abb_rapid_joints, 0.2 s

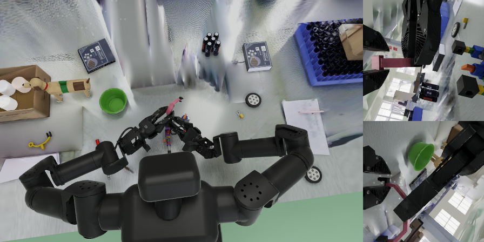R joints -67 -58 120 -126 -21 2 -42, 376 -2 181, 68 71 -19, 67 -48 57, 21. L joints -28 63 -69 -131 -121 7 -17, 397 4 237, 66 -73 -16, 69 68 -24, 32. Camera 43 -41 1224, 30 -1 -96, -4 -100 -1
T_ROB_R: MoveAbsJ [-67.3,-57.9,120.2,-126.5,-21.3,2.5,-41.8], vmax, fine, tool0;
T_ROB_R: g_MoveTo 20.7;
T_ROB_L: MoveAbsJ [-28.1,62.9,-69.1,-130.8,-121.3,7.3,-16.7], vmax, fine, tool0;
T_ROB_L: g_MoveTo 32.3;

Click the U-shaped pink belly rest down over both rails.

T_ROB_R: g_MoveTo 0.0;
T_ROB_L: MoveAbsJ [-28.2,62.9,-68.9,-130.9,-121.2,7.2,-17.1], vmax, fine, tool0;
T_ROB_L: g_MoveTo 0.0;
